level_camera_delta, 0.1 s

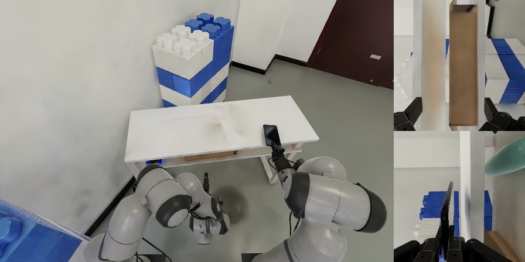R 430 916 638, -12 0 99, -1 100 -1, 11. L 41 1057 510, 6 0 100, 0 100 0, 88. Camera 1706, -1 78 63, 100 1 0

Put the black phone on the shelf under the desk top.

R499500500500500499489 L500500500500500500501
